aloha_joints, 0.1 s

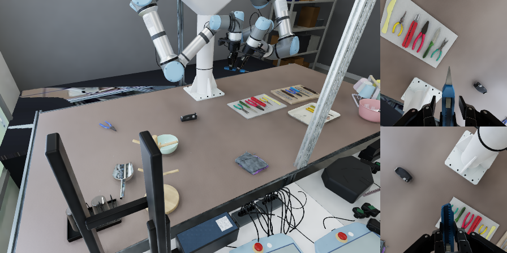R joints 26 -30 113 -133 106 -143, 331 5 316, 0 0 -100, -56 83 0, 25. L joints -41 -143 -108 -60 -138 -95, 371 34 310, -28 -19 -94, 56 -83 0, 52. Camera 1445 -870 789, -74 38 -56, 45 89 0
[-0.710, -2.490, -1.877, -1.043, -2.402, -1.658, 0.60, 0.445, -0.519, 1.966, -2.324, 1.855, -2.488, 0.28]

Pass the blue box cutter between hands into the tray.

[-0.710, -2.490, -1.877, -1.043, -2.402, -1.658, 0.14, 0.445, -0.519, 1.966, -2.325, 1.855, -2.488, 0.00]
